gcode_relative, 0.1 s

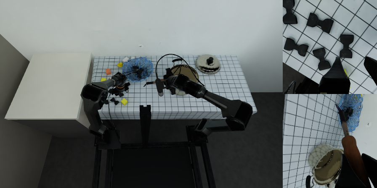R 256 -97 279, 56 17 -81, 78 21 59, 30. L 312 201 63, 17 13 -98, 53 -85 -2, 50. Camera -197 43 1008, 46 1 -89, -3 -100 -2

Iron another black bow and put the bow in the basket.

T1 G91 G1 X0.0 Y0.0 Z0.0 A0.0 B0.0 C0.0 S0.0
T2 G91 G1 X0.3 Y-0.1 Z0.0 A0.0 B0.0 C0.0 S51.3
